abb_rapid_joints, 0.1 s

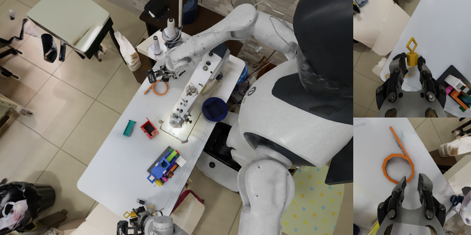R joints -4 -72 -23 -63 -11 5 38, 567 -64 67, 41 21 -88, 75 -63 20, 31. L joints -2 15 40 -99 -16 13 -3, 283 634 107, 56 28 -78, 51 -85 7, 27. Camera 237 308 1017, 12 -21 -97, -87 -50 0
T_ROB_R: MoveAbsJ [-4.0,-72.4,-22.9,-62.9,-10.8,4.7,37.8], vmax, fine, tool0;
T_ROB_R: g_MoveTo 31.0;
T_ROB_L: MoveAbsJ [-2.4,15.5,40.4,-98.6,-15.9,13.1,-2.7], vmax, fine, tool0;
T_ROB_L: g_MoveTo 26.9;

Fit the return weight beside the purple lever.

T_ROB_R: g_MoveTo 32.1;
T_ROB_L: MoveAbsJ [2.3,25.6,43.6,-112.2,-6.8,12.3,18.1], vmax, fine, tool0;
T_ROB_L: g_MoveTo 0.0;
